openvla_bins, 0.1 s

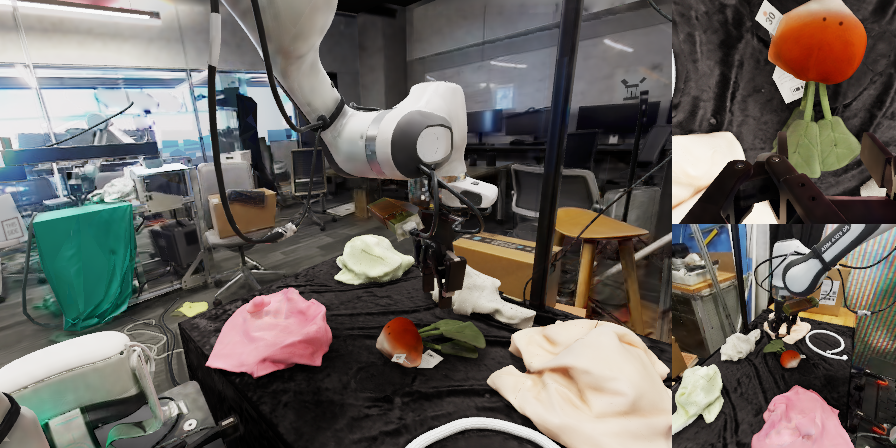R 177 126 586, 9 95 29, -21 -27 94, 57. Camera 423, -8 -95 -29

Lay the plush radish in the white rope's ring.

127 136 131 128 125 128 164
